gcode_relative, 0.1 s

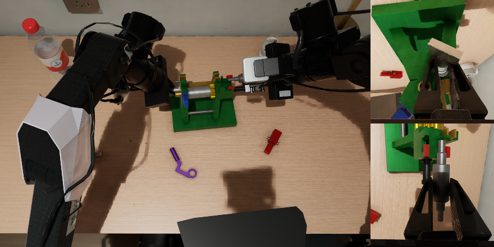R 391 -119 169, 36 50 -79, 91 -1 41, 18. L 421 52 96, 15 -44 -88, 98 -1 17, 12. Camera 100 56 683, 37 -4 -93, -12 -99 0

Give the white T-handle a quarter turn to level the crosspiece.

T1 G91 G1 X0.0 Y0.0 Z0.0 A0.0 B0.0 C0.0 S0.0
T2 G91 G1 X0.0 Y0.4 Z0.6 A0.1 B1.1 C0.1 S0.0
